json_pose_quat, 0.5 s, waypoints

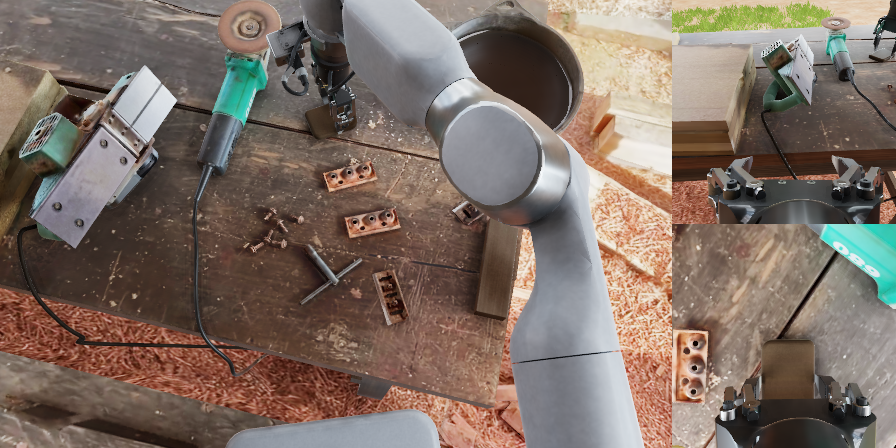R 677 -67 17, 2 1 -100, 96 27 2, 59. L 299 451 154, 75 -29 -59, -37 -93 -2, 88. Camera 130 -6 885, 37 -4 -93, -12 -99 0
{"right": {"position": [0.677, -0.067, 0.017], "rotation": [0.007, 0.605, 0.796, 0.010], "gripper": 0.059}, "left": {"position": [0.299, 0.451, 0.154], "rotation": [0.076, 0.875, -0.175, 0.444], "gripper": 0.088}}

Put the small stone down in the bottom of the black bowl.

{"right": {"position": [0.675, -0.084, 0.136], "rotation": [0.035, 0.603, 0.796, 0.037], "gripper": 0.045}}
